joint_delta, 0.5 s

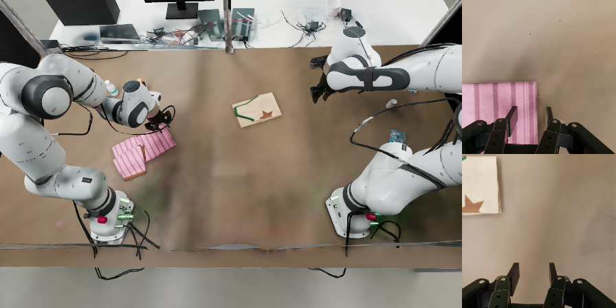R joints 63 -19 -48 -144 -19 130 13, 428 -418 208, 1 0 -100, 26 -97 0, 44. L joints -7 12 -17 -152 -2 169 -54, 403 338 27, 7 -10 -99, 51 -85 12, 44. Camera -267 -25 1099, 43 1 -90, -1 -100 -2

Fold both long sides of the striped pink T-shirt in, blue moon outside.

R500499500503502497500499 L505524503508504514512495
